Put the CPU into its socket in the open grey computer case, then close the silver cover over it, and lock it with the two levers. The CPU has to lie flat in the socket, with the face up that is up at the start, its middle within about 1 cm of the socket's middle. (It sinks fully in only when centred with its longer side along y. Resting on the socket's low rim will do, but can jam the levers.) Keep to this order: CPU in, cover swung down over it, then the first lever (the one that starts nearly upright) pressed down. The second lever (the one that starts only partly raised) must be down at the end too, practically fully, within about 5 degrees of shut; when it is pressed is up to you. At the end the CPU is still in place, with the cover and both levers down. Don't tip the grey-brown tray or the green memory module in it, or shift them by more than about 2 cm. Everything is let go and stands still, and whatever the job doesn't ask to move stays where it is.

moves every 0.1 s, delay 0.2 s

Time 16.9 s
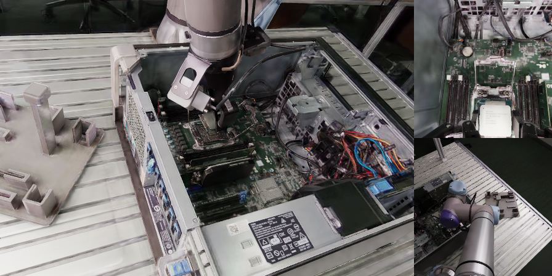C547 R527606358524597510539500408042

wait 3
R499502500
R499504500
R499507500
R499508500
R500508500
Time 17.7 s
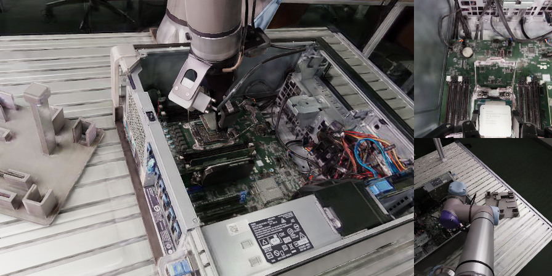C547 R528607358524597510539500408042

R500508500
R500507500
R500506500
R500505500
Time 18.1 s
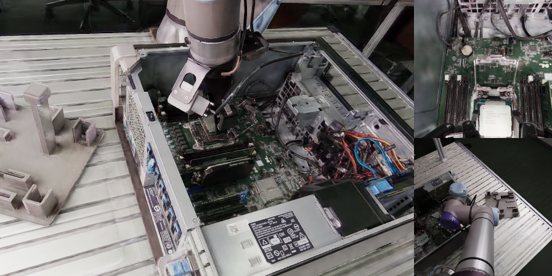C547 R528609358524597510539500408042

R500505500
R500505500
R500505500
R500504500
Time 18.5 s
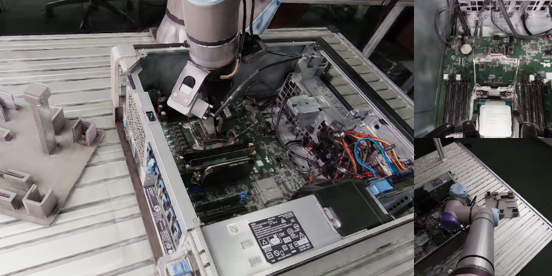C547 R528610359524597510539500408042

R500504500
R500504500
R500504500
R500504500
